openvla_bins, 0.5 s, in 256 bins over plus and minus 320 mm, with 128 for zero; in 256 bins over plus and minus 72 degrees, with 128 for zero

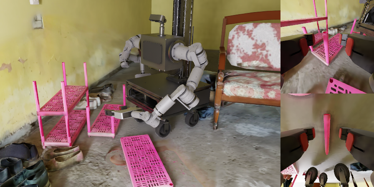R 51 63 2777, 8 99 8, 97 -10 22, 106. L -207 131 1937, -54 -3 84, 84 -10 53, 106. Camera 1042, 0 -94 -34

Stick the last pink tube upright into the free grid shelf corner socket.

129 129 129 128 128 128 255 128 128 128 128 128 128 255
